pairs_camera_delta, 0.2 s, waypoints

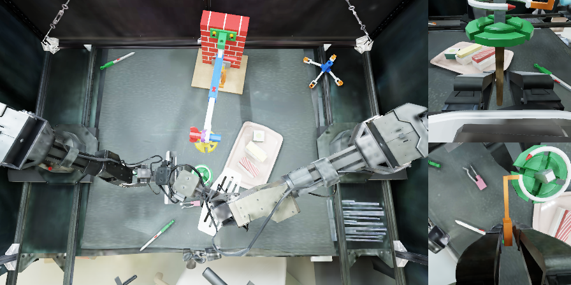R -5 144 673, -24 8 97, 45 -88 18, 8. L -39 106 778, 96 6 28, 0 98 -21, 10. Camera 877, 1 -23 -97

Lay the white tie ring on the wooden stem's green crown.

R: position x=-1 y=-2 z=+1 rotation rx=+0.1 ry=-0.2 rz=+0.4 grip=-8 | L: position x=+0 y=+0 z=+0 rotation rx=+0.0 ry=-0.1 rz=+0.1 grip=-10
